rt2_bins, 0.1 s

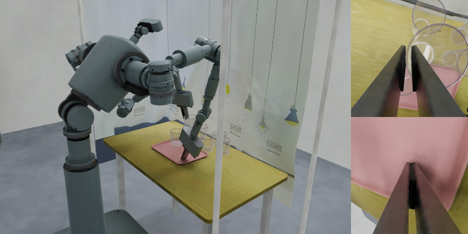R 358 -62 16, 0 44 -90, 0 -90 -44, 0. L 524 138 165, 29 2 -96, 24 -97 6, 7. Camera -658 -1383 865, 55 76 -34, 81 -59 0

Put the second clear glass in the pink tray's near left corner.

0 128 128 128 128 128 128 255 107 131 134 128 129 140 255
